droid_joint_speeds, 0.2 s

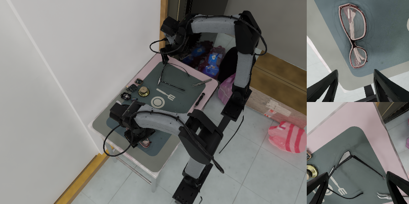R joints 2 103 81 -57 -2 34, 375 -210 96, 19 5 -98, -52 -84 -14, 98. L joints 2 92 63 -62 6 21, 266 219 70, -2 -11 -99, -34 -93 11, 63. Camera 26 499 970, 28 -43 -86, -83 -55 0

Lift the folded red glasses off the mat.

[0.01, 0.01, 0.00, 0.00, 0.00, 0.00, 0.00, 0.00, 0.00, 0.00, 0.01, 0.00, 0.00, 0.37]
